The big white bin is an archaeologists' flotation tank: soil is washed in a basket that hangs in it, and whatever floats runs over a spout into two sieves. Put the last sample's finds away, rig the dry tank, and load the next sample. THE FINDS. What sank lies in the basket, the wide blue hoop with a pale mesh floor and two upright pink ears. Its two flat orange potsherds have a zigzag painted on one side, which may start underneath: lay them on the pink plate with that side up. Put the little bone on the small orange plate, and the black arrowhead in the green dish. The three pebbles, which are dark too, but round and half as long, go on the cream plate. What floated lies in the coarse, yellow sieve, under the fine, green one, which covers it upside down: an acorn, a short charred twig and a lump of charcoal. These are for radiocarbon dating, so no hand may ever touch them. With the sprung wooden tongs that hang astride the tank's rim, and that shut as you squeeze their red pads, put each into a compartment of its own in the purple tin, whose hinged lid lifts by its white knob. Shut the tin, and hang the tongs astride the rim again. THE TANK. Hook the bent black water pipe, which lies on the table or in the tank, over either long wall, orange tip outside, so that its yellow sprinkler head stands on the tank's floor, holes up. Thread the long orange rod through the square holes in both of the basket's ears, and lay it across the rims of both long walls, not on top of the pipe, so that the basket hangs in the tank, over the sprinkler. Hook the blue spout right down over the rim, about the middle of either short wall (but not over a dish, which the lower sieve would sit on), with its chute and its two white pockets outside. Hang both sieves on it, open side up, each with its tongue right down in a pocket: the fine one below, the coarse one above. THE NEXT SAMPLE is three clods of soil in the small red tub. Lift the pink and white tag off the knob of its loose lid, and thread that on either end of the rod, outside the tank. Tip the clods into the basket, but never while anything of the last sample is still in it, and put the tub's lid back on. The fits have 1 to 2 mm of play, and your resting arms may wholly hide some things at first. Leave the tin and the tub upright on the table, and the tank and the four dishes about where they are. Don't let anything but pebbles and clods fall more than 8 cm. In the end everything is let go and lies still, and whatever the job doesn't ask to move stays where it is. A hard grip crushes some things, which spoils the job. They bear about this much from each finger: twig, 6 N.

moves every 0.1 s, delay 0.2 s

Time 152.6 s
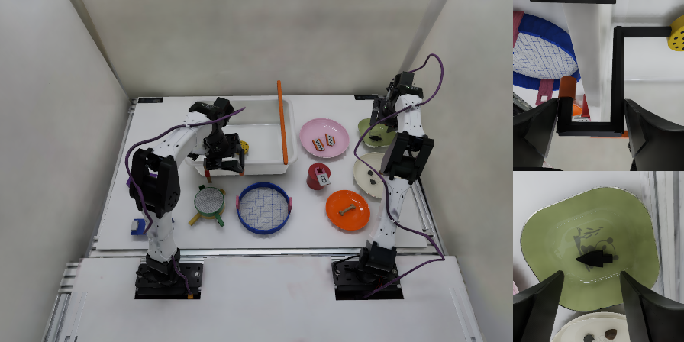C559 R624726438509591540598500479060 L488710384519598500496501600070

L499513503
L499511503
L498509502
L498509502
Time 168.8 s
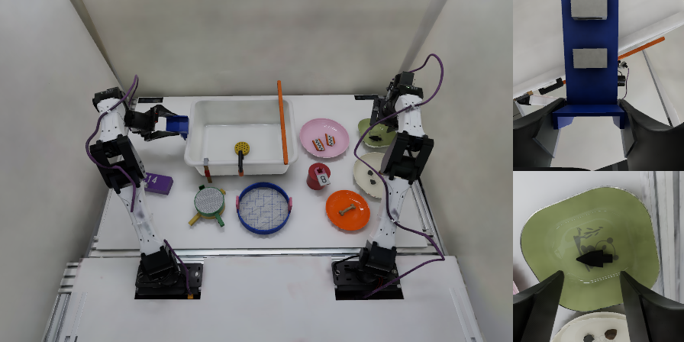C559 R624726438509591540598500479060 L433699416573563527500461592056

L497502499
L497502499
L498502499
L498502499
L499501499
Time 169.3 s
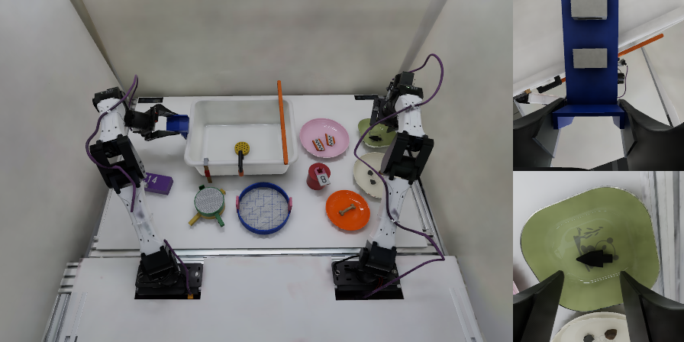C559 R624726438509591540598500479060 L433699416574562527499460592056

hold
hold
L501502499
L503504499499499502490
L505505499
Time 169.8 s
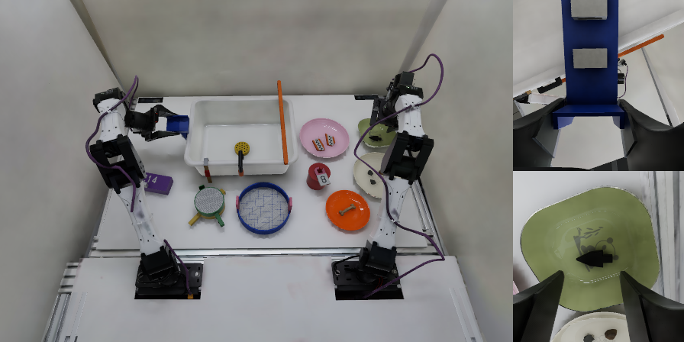C559 R624726438509591540598500479060 L433699416574562527499461592056

L505503500499498503490
L505499501500498504490
L505495501501499505490
L505498501500499505490
